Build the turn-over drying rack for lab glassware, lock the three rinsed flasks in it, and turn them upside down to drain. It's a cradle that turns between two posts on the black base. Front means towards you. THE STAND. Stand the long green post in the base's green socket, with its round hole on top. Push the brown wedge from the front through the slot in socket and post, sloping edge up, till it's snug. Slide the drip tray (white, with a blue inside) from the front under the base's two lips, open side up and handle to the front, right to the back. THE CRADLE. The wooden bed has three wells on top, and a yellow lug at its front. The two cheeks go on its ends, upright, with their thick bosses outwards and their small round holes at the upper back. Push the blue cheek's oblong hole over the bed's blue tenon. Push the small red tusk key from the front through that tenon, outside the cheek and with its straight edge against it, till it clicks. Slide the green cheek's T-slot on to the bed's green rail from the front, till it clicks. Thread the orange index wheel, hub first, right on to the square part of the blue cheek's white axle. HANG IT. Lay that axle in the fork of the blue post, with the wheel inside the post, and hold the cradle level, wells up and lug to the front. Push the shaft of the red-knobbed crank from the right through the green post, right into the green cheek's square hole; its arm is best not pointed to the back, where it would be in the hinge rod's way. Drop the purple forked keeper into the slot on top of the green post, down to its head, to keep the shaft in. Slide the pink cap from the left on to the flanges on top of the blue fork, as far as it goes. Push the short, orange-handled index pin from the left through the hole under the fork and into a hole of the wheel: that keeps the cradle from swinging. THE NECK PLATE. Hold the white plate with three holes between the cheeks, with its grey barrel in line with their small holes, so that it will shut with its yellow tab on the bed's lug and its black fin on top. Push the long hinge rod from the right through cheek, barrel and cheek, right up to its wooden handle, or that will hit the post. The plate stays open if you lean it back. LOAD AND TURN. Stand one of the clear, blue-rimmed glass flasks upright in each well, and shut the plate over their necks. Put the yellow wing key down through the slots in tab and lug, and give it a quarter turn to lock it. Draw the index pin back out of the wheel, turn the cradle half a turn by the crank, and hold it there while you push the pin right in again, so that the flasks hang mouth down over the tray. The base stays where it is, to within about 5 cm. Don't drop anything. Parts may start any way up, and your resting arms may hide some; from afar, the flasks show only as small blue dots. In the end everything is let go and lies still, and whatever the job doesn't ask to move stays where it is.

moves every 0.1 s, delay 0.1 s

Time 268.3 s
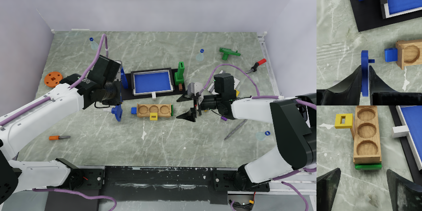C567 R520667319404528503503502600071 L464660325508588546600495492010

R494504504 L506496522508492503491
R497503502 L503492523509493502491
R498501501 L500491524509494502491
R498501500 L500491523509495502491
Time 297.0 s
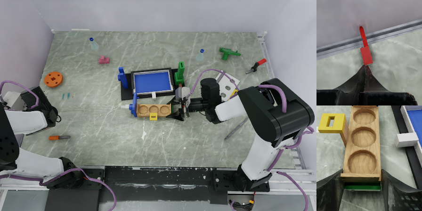C567 R511676320403525501501499600052 L369678315417551523527502596000

L497498497501497501500
L497498497501497501500
L497498497501497501500
L497498497501497501500
L497498497501497501500
L497498497501497501500
L497498497
L497498497
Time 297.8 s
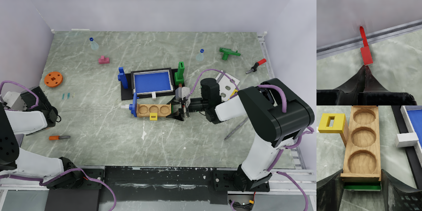C567 R511676320403525501501499600052 L369678315417551523527501596000

L497498497
L497498497
L499498498500499501500
L500498500
L500498500500500500534
L500498500500500500534
L500498500500500500529
L501498501
L501498501
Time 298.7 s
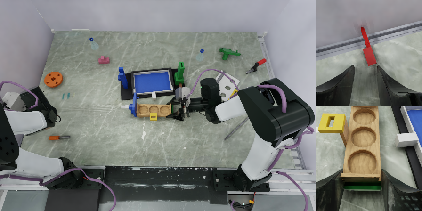C567 R511676320403525501501499600052 L369678314417551522526501597034

L501498501
L501498501
L507490499
L512482497501499500500
L517475497
L519470499
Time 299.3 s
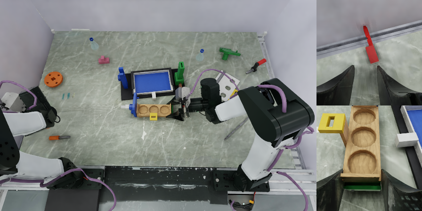C567 R511676320403525501501499600052 L370676313417551521526501597034

L517478499500500501500
L513485498
L508491499498500501500
L504493501
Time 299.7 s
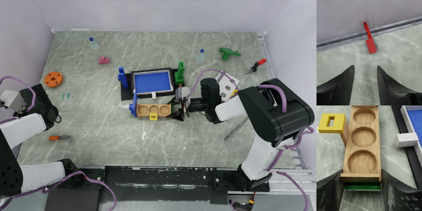C567 R511676320403525501501499600052 L375670312417552522526501597034

L502492504
L500490506502500502500
L500489508503500503500
L499488509504500503500
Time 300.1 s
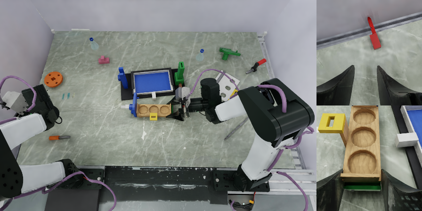C567 R511676320403525501501499600052 L376671310418553519526505597034

L499488509504500503500
L499488509504500503500
L499488509504500503500
L499489509504500503500
L499489510504500502500
L499489510504500502500
L499489510504501502500
L499489509504501503500
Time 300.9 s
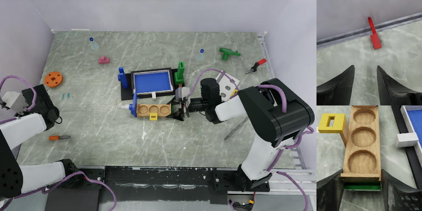C567 R511676320403525501501499600052 L376671310417553519525504597034

L500489509504501503500
L500489509504501503500
L500489509504501503500
L500489509504501502500
L500489509504501502500
L499490508504501502500
L499492507503500502500
L499493507503500502500
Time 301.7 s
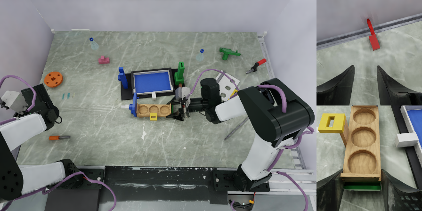C567 R511676320403525501501499600052 L376670311417552520526503597034

L499493507503500502500
L499493507503500502500
L499493507503500502500
L499493507503500502500
L499493507503500502500
L499494506
L499495505
L499497503
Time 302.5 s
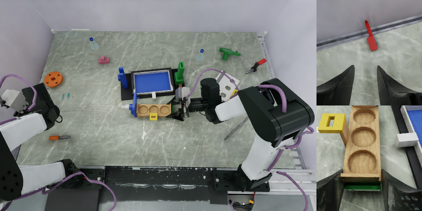C567 R511676320403525501501499600052 L376669312417551521526503597034

L499497503
L499497503
L501498506501497500500
L503499510500493499500
L504496513501486499500
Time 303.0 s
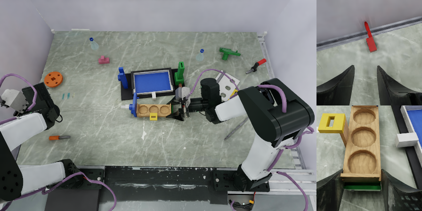C567 R511676320403525501501499600052 L376668313416550521525501597034

L504498510500480498500
L502500502499477498500
L501502495498477499500
L497509488496481499500
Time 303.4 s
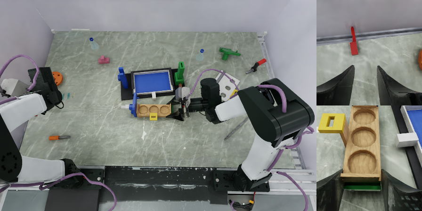C567 R511676320403525501501499600052 L377664322414550512510494599034

L495513484495486499500
L493515483495490499500
L492512486496493499500
L492510486496495499500
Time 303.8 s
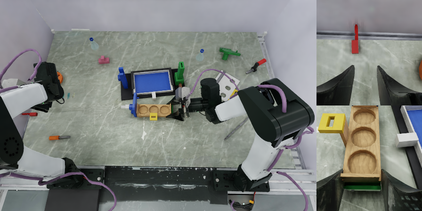C567 R511676320403525501501499600052 L376666322414551502498493600034

L491508485495496499500
L492509484494497499500
L493510484493497499500
L495510486494498499500
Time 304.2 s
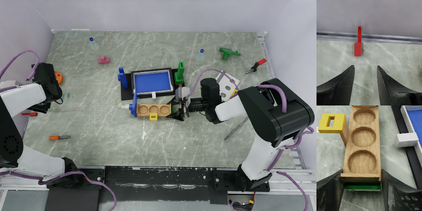C567 R511676320403525501501499600052 L374667321414551499495493600034

L497510487494499499500
L497509487494499499500
L498510487493499499500
L498510486493499499500
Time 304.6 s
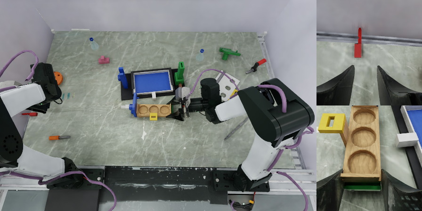C567 R511676320403525501501499600052 L374667321414551499494493600034

L498510486493499499500
L498510486493499499500
L498510486493499499500
L498510486493499499500
L499510487493499499500
L500507490494500499500
L500504494496500499500
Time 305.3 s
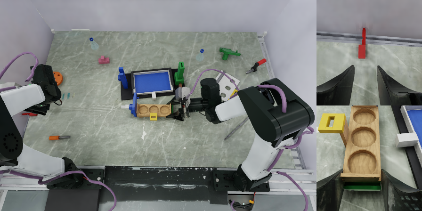C567 R511676320403525501501499600052 L373668319414551496493496600034

L500501495
L500501495
L501501496
L501501496
L501501496
L501501496
L501501496
L501501496
L501501496
L501501497
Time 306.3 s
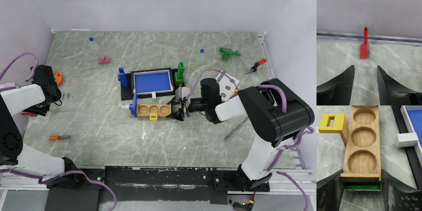C567 R511676320403525501501499600052 L373669318414551496493497600034

L501501498
hold
hold
hold
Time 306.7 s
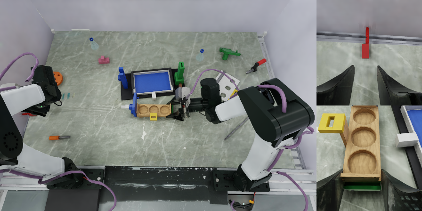C567 R511676320403525501501499600052 L373669317414551495493499600034

hold
L497504499
L493509499
L490514498
L488516501500501501500
L491511505
L492508508503502501500
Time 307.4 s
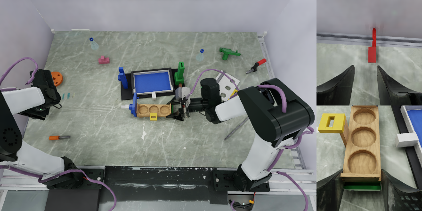C567 R511676320403525501501499600052 L371673314415551492492503600034

L492506509504501501500
L492508508504501500500
L494507507503501500500
L495507507504501500500
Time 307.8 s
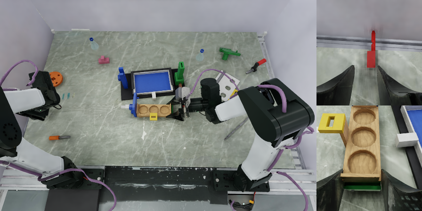C567 R511676320403525501501499600052 L369675315414550492492503600034

L495506508504502500500
L496506507504502499500
L496506507504501499500
L496506508504502499500
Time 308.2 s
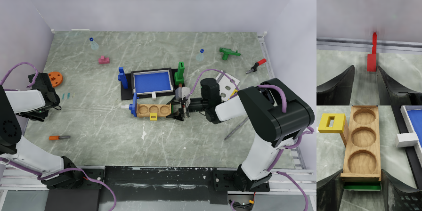C567 R511676320403525501501499600052 L367677314414550492492504600034

L497506509504502499500
L498505508504502499500
L500503509504502498500
L501503508504502498500
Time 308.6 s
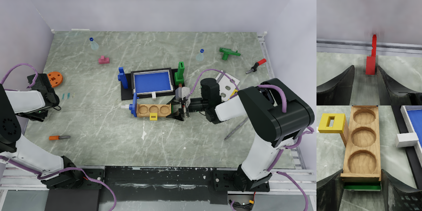C567 R511676320403525501501499600052 L366678315413549492492503600034

L501503507504502498500
L501503507504502498500
L501503507504502498500
L501503507503501498500
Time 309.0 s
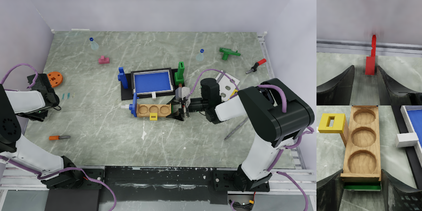C567 R511676320403525501501499600052 L366678315413549492493503600034

L501503507503501498500
L501503507503501498500
L501503507503501498500
L501503507503501498500
L501503507503501498500
L501503507503501498500
L501503506503501498500
L501503506503501498500
L502503505502501498500
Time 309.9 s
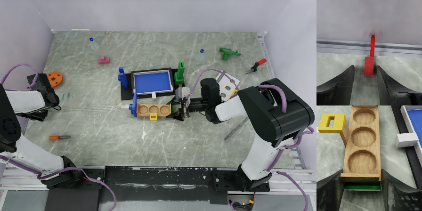C567 R511676320403525501501499600052 L366678315413549493493502600034

L502503504
L504487508502500501500
L505472511503500504500
L509470510502500503500
L512468507503500503500
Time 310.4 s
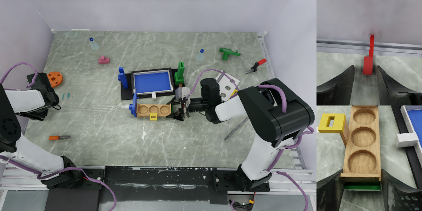C567 R511676320403525501501499600052 L366677316414550493493502600034

L512473502502499503500
L510479498501499503500
L509482496500499503500
L507482497500499503500
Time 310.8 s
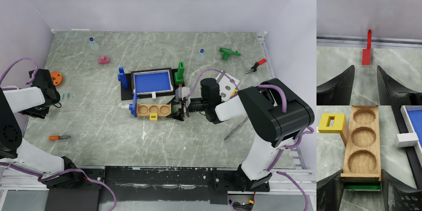C567 R511676320403525501501499600052 L370674316414551494494502600034

L505482498501498504500
L503484497501498504500
L501484499501498504500
L500483501502498505500
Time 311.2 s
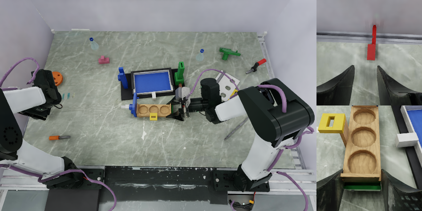C567 R511676320403525501501499600052 L372674315415553492493505600034

L499483502502499505500
L499482504503499505500
L498482505503499505500
L498482505503499505500
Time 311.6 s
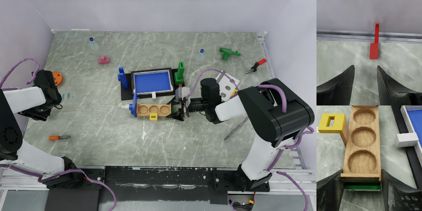C567 R511676320403525501501499600052 L372674314416553491493506600034

L498482505503499506500
L498482505503499506500
L498482505503499505500
L498482505503499505500
L498482505503500506500
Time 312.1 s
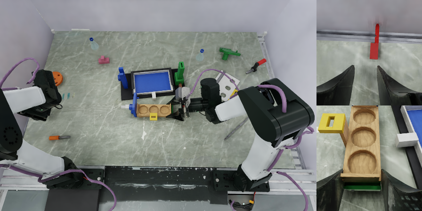C567 R511676320403525501501499600052 L372674314416553491493506600034

L498483505503500506500
L498483505503500506500
L498483505503500506500
L498483505503500506500
L498483505503500506500
L498484504503499505500
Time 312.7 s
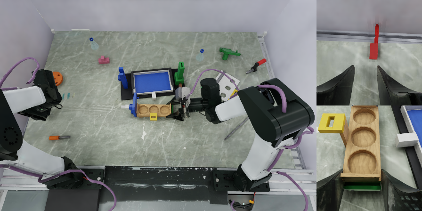C567 R511676320403525501501499600052 L372673314415552491493505600034

L497488503502499504500
L498493501
L499497500
L499498500
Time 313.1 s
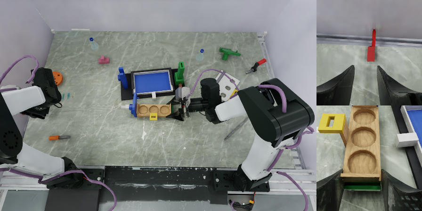C567 R511676320403525501501499600052 L372670315413549492493503600034

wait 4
L498502502501500500500
L496505503502502499500
L495508504502502499500
L495511504502503498500
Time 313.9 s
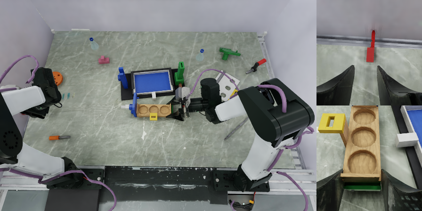C567 R511676320403525501501499600052 L372670316413549493493501600034

L496514501500504497500
L496518498499504496500
L496520498499504495500
L498519498499504495500
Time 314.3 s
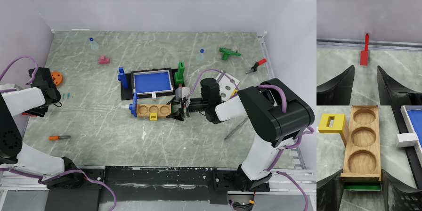C567 R511676320403525501501499600052 L370670318412548496495498600034

L500518498498504495500
L501517496497503495500
L501517495497502495500
L502517494497502496500
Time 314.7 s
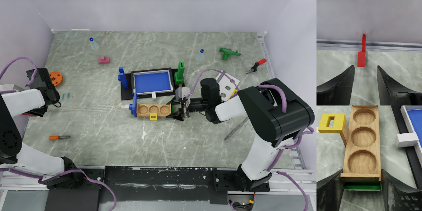C567 R511676320403525501501499600052 L369670319412548499496496600034

L502516494497502496500
L502517494496502496500
L502516494496502495500
L502516494496502495500
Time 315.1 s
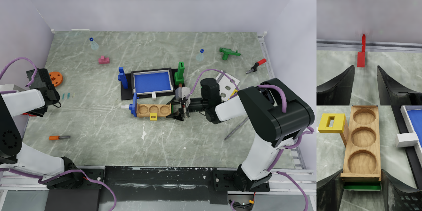C567 R511676320403525501501499600052 L369670319412548499497496600034

L502516494496502495500
L502516494496502496500
L502516494496501496500
L502516494496501496500
L502516494496501496500
L502515494497501496500
L502515494497501496500
L502514494497501496500
L501512495497501496500
L501512495498501496500
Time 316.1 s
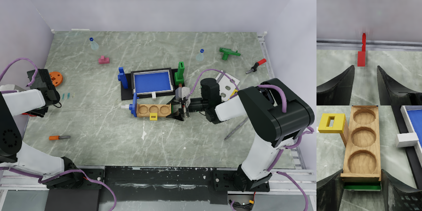C567 R511676320403525501501499600052 L369671319413549499497497600034

L501512494497501496500
L502512495497501497500
L502511495497501497500
L502511495497501497500
L502511495497501497500
L502511495498501497500
L502511495498501497500
L502511495497501497500
L502511495498501497500
L502511495498501497500
L502511495498501497500
L501511495498501497500
L501510495498501497500
L501509496498501497500
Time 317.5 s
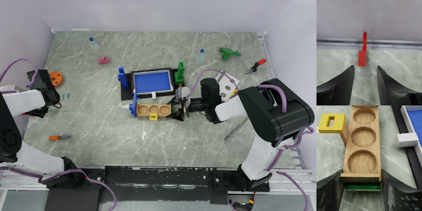C567 R511676320403525501501499600052 L369672318413549499497497600034

L501508497498501498500
L501507498498501498500
L501507498498501498500
L501507497498501498500
L501507497498501498500
L501507497498501498500
L501507497498501498500
L501507498
L501506498
L500504498
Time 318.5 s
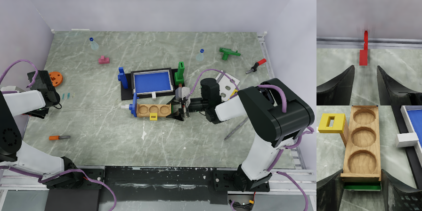C567 R511676320403525501501499600052 L370673317414551499498499600034

L500502499
L500502499
L500502499
L498505498
L496508497499501499500
L495510496
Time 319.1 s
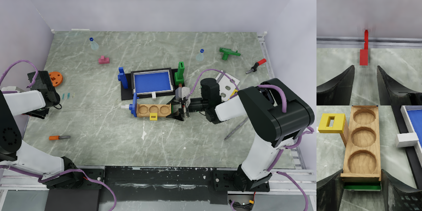C567 R511676320403525501501499600052 L369674317414551499498499600034

L494509497
L494507500
L494506502
L494507502
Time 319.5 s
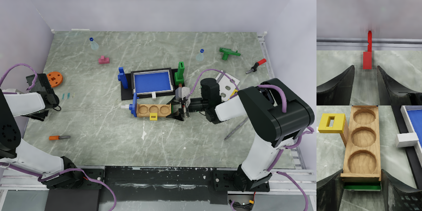C567 R511676320403525501501499600052 L368677316414551498498500600034

L496506501
L498504501
L499502501
hold
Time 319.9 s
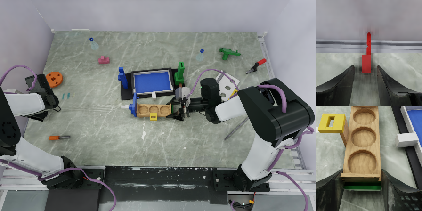C567 R511676320403525501501499600052 L367678316414551498498500600034

hold
L500502500
L500502500
L500502499
hold
L500502499
L500502499
L500502499
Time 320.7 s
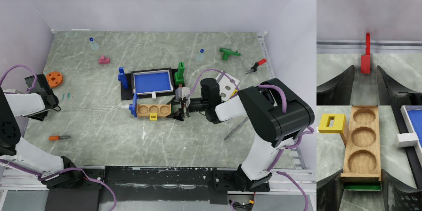C567 R511676320403525501501499600052 L366678316414551499499500600034

L500502499
L501502499
L501502499
L501502499
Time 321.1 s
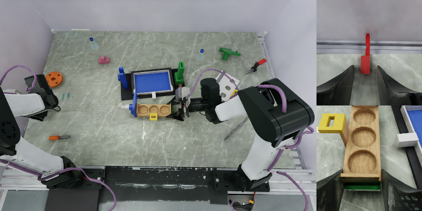C567 R511676320403525501501499600052 L366678317414551499499499600034

L501502499
L501502499
L501502499
L501502499
L501502499
L501502499
L501500500
L500498500
L500498500500500500466
L500498500500500500466
L500498500500500500477
L500498501500500500489
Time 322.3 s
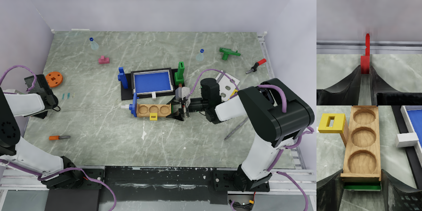C567 R511676320403525501501499600052 L366678316414551499499500600013

L501498501500500500488
L501498500500500500488
L501498500
L500498501
L500498500
L500498500
L500498501
L500498501
L500498501
L500498501
L499483504501500501490
L497468508502500501490
L500457510
L502447513504501502490
L517448522505506503490
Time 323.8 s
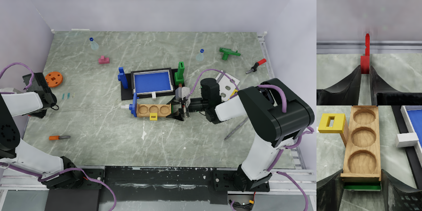C567 R511676320403525501501499600052 L366674317415552498499502600013

L534457525504510503490
L556471527502516502490
L567481523500518501490
L571484516501519502490
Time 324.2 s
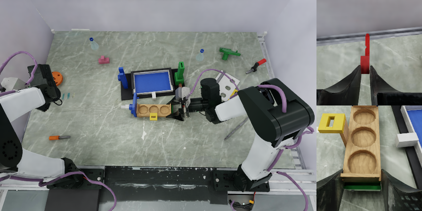C567 R511676320403525501501499600052 L378667323416553510513501599013

L572486510501519502490
L571486503502519503490
L571485501503520504490
L570485495504521504490
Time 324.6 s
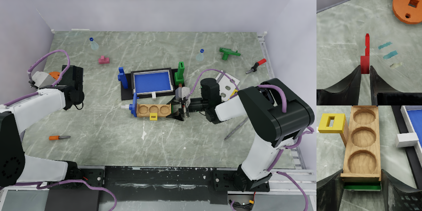C567 R511676320403525501501499600052 L403667327423556530538503592013

L569485492505522504490
L568485486505523504490
L566486482506523504490
L564487476506524503490
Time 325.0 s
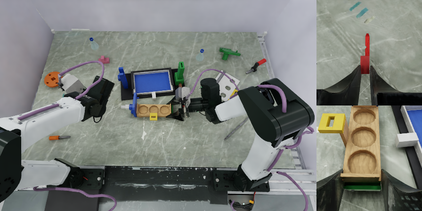C567 R511676320403525501501499600052 L427667324434556551563503577013

L562489471506525503490
L559489466507527502490
L557489462507529502490
L552491458508531501490
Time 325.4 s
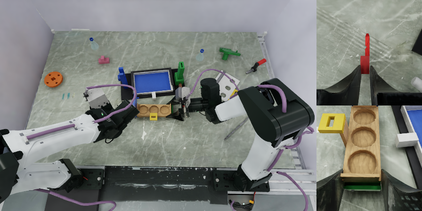C567 R511676320403525501501499600052 L449668314454555570585504553013

L549491456508532500490
L545493459509531499490
L544494464510530497490
L534495479510523496490
